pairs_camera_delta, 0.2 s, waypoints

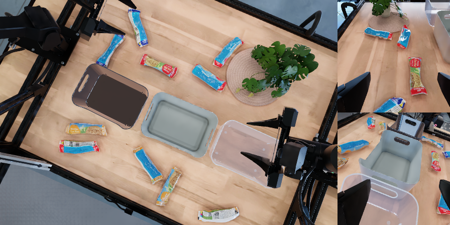R 199 66 538, -89 -19 41, 14 -98 -15, 72. L -111 -244 567, 83 36 43, -36 93 -8, 73. Camera 697, 0 -10 -99

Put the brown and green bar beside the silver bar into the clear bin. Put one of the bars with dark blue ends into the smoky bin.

R: position x=-67 y=+55 z=+13 rotation rx=+5.7 ry=+17.1 rz=-20.6 grip=-8 | L: position x=+3 y=-14 z=+18 rotation rx=+15.6 ry=-13.5 rz=+17.5 grip=-8
